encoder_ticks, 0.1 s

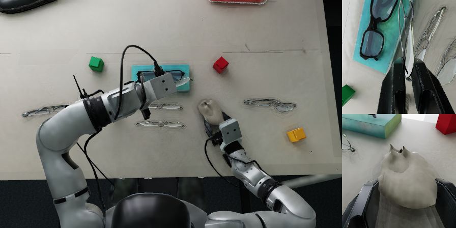R joints -11 -73 57 -13 58 -22 -13, 277 -155 20, 82 43 -38, 46 -89 -1, 50. L joints -104 41 -83 5 -82 67 -7, 323 28 107, 32 -22 -92, -89 -40 -21, 7. Camera 128 -21 861, 18 -1 -98, 3 -100 1
1919,1218,2694,1900,2709,1792,1897,50,869,2510,1106,2102,1120,2810,1967,7

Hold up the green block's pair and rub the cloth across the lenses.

1923,1236,2699,1930,2700,1782,1905,39,869,2510,1106,2102,1120,2810,1967,0
